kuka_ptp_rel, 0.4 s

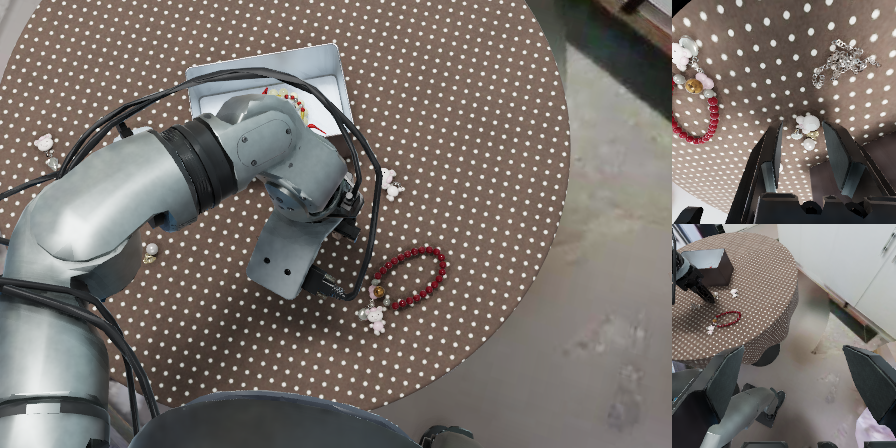R joints 20 -36 -72 -47 25 74 80, 156 -277 192, 75 35 -56, 36 -93 -10, 82. L joints -85 30 -84 30 45 -62 -48, 287 47 16, 6 -5 -100, 36 93 -2, 32. Camera 103 7 718, 25 4 -97, 16 -99 0

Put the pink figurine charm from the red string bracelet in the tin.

L: PTP_REL {A1 0.19, A2 0.08, A3 0.03, A4 -0.22, A5 0.14, A6 0.20, A7 -0.03}
L: GRIP(33.1)
